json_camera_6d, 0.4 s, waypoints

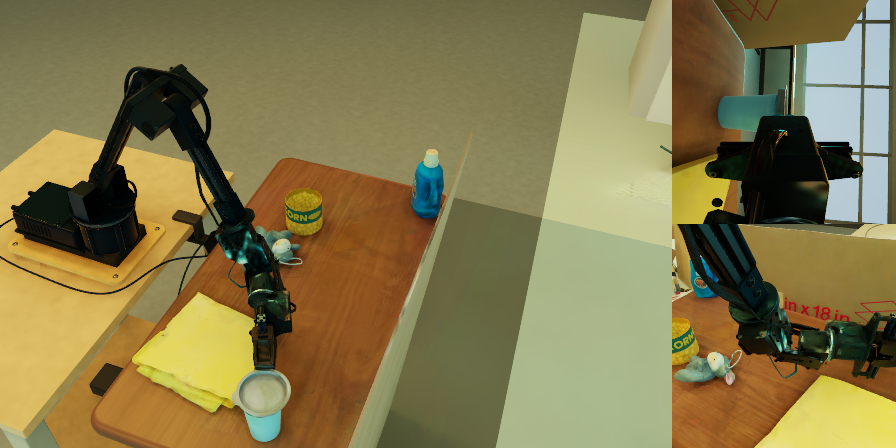R -90 171 788, 11 72 -68, 2 -69 -73, 2. Camera 730, 0 -74 -67
{"arm": {"position": [-0.090, 0.171, 0.788], "rotation": [0.994, -0.066, 0.090, 0.020, -0.687, -0.727], "gripper": 0.002}}

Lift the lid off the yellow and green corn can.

{"arm": {"position": [-0.091, 0.174, 0.788], "rotation": [0.995, -0.062, 0.083, 0.017, -0.691, -0.723], "gripper": 0.000}}
